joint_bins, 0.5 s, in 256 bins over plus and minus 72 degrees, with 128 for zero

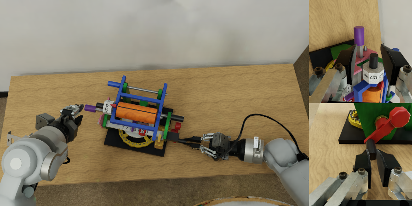R joints -44 52 -5 71 27 23 -54, 414 -79 247, 26 93 -26, 96 -27 2, 14. L joints 56 -51 -27 -122 -128 -6 -63, 482 241 393, 67 -19 -72, 69 -21 70, 36. Camera 129 45 1214, 41 -3 -91, -6 -100 0

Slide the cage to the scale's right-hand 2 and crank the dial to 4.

127 127 128 130 128 127 129 0 128 128 128 128 128 128 128 94
